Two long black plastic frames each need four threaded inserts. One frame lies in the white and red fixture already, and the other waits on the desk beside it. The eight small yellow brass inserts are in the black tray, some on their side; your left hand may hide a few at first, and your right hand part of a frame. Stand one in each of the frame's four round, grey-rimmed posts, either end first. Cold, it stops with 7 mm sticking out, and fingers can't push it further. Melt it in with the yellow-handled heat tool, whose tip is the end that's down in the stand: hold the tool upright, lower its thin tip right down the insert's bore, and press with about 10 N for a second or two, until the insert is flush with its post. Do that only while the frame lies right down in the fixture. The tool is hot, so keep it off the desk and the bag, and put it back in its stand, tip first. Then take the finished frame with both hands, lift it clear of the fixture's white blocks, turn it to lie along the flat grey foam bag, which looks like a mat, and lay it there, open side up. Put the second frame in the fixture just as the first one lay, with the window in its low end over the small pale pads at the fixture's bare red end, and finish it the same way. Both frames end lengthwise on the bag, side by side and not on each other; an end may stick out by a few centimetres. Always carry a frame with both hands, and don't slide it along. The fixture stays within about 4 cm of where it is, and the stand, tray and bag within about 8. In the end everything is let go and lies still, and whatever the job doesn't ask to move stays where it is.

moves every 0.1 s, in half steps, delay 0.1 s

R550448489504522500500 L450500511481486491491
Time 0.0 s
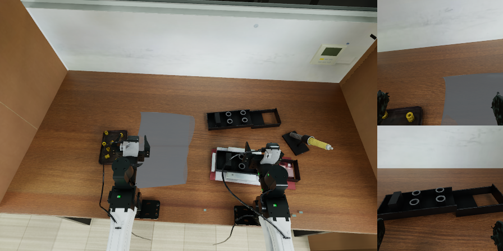C558 R573689346501513599600504499094 L448688352496508600598518502094

R599398481508546500500 L403500519465472484491
R632370465510562497500 L371510527451466475486
R636374453508566496500 L376510535450472473491
R631414437500568498500 L385552528442474467486
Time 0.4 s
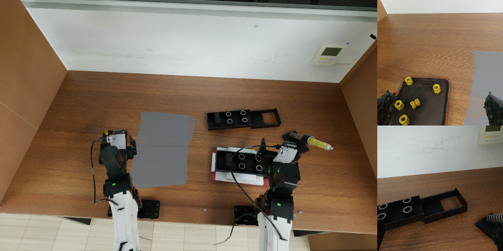C558 R593677341533514593594504467094 L427697354476541588597509522077

R626432425498568498500 L391584518436474467490
R621448407496572498500 L419578512455480478493
R615462396494572498500 L441556515478488491500
R600476383492572500500 L461512516496494502500
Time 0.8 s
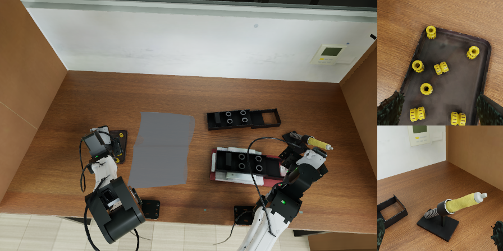C558 R615673326568520570571503430094 L415716354478573565595500533066

R589482371490574501500 L471488516502496506500
R554478415494548496500 L477472517506498508500
R522472461498522494500 L477470519509498510500
R505468488500506492500 L479472517508498508500
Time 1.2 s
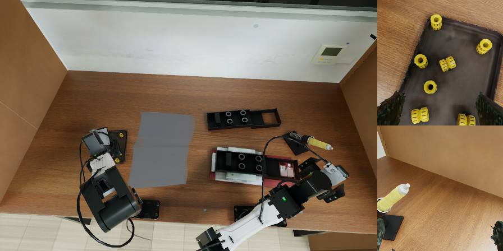C558 R626675311586525545547501412094 L413718354477574563594500534066

R502468492500502492500 L479472517506500508500
R502468492502502492500 L485480511504500506500
R500468496502502492500 L490488509
R498474500 L496496502
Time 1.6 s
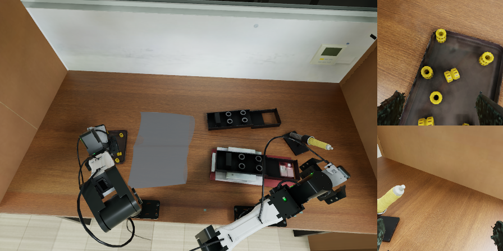C558 R627674310587524544545500411094 L411715356475572565594502534066

R500482500
R500492500
hold
hold
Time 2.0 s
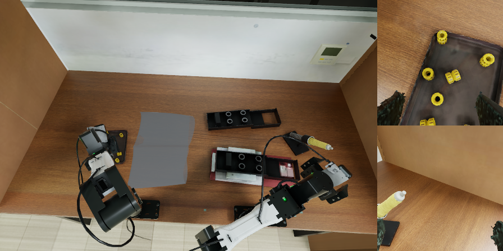C558 R626671310587522544545499411094 L411714356475572565594502534066

hold
L496518500496498498486
L494538500492498496486
L494556498488496495479
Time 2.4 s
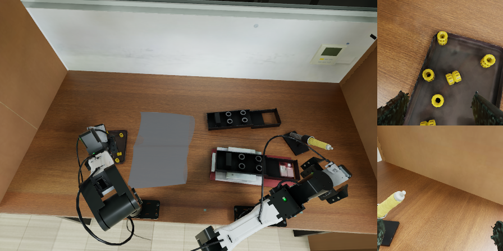C558 R626671310587522543545499411094 L410715357475572565594502534056

L494560496486496493485
L498558494486498493493
L502556494486498493500
L502536496492498494500
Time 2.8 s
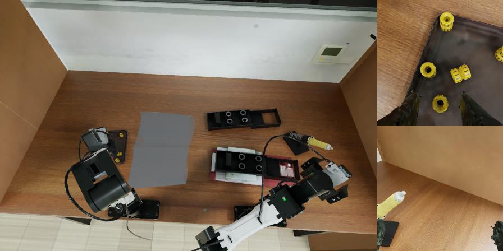C558 R626671310587522543545499411094 L409726357477578558594502535038

L502522496494500496500
L502508498
L502504500
L502504500500500500462
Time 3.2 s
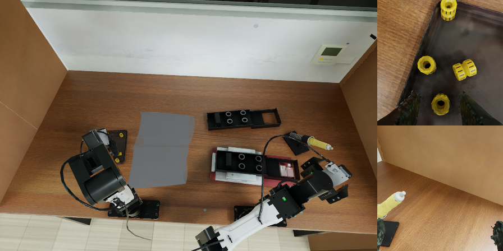C558 R626671310587522543545499411094 L409728357478579557594501535038

L502504498500500500462
L504504498500500498487
L506506496498500498487
L504506496498500498487
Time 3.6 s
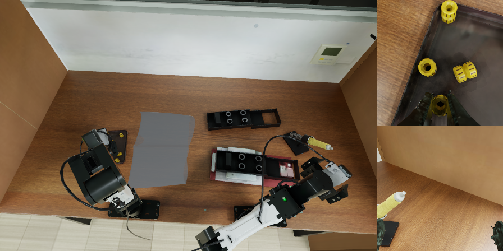C558 R626671310587522543545499411094 L409728357477579557594502535015

L504506496
L504504496
L504504496
L504504498
L498472504502500500490
L493438512504500502490
L496434508504500502490
L495436510508500506490
L526448505506508504490
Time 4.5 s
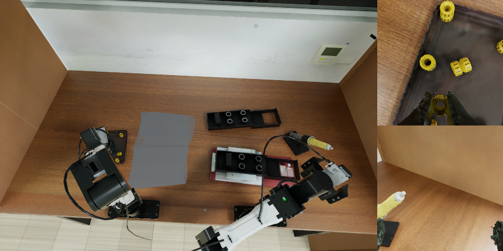C558 R626671310587522543545499411094 L410722356479581555594501535014

L556456501504516504490
L598454503506528506490
L630464497504536504490
L650474490502540502490
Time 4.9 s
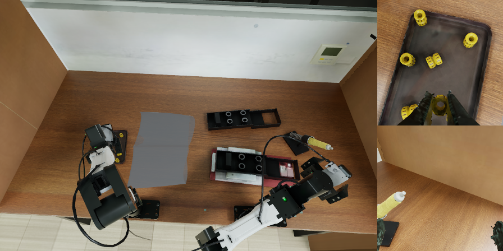C558 R626671310587522543545499411094 L424715355486580558598502520014

L650476488502538500490
L650468492504536500490
L650466494506534500490
L650460496506530498490
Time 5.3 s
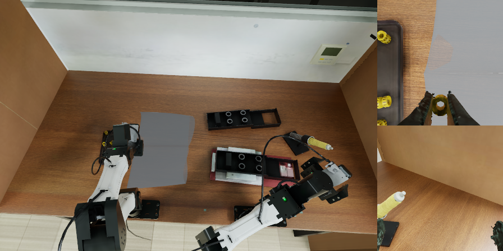C558 R626671310587522543545499411094 L449712353502581559600502494014

L650450500508528496490
L650448502510526495490
L652458498506526496490
L650468492502528496490
